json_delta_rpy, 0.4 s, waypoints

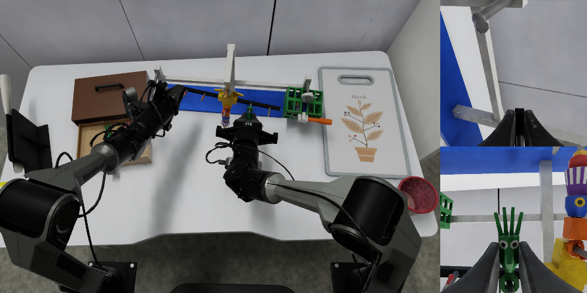R 383 -46 142, 88 -13 -46, 15 99 1, 15. L 453 133 169, 86 -41 -30, 30 -8 95, 7. Camera 3 -5 844, 40 4 -92, 0 -100 -4

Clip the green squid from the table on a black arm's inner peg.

{"right": {"position": {"x": 13.6, "y": -3.1, "z": -1.8}, "rotation": {"roll": 0.1, "pitch": -0.1, "yaw": -0.3}, "grip": 0.00}, "left": {"position": {"x": -0.2, "y": -0.3, "z": 0.0}, "rotation": {"roll": 0.0, "pitch": 0.0, "yaw": -0.1}, "grip": 0.00}}
